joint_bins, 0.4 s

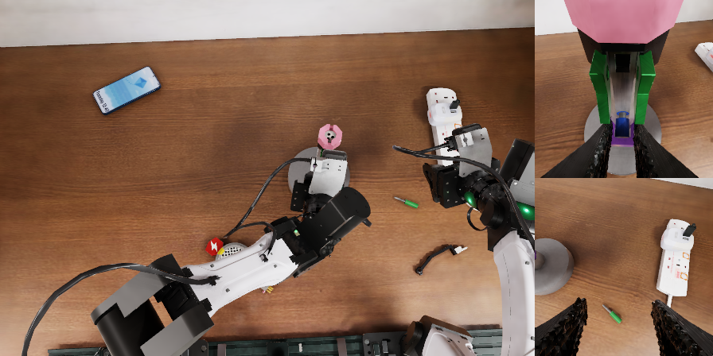R joints -22 67 48 -32 -24 -27, 318 -303 176, 68 16 -71, 23 -97 0, 54. L joints -59 103 60 4 -39 -27, 332 -87 138, 85 -18 -49, -21 -98 0, 22. Camera 33 24 906, 35 0 -94, -4 -100 -1

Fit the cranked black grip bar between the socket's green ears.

128 128 128 128 128 128 149 119 113 127 108 120 120 59
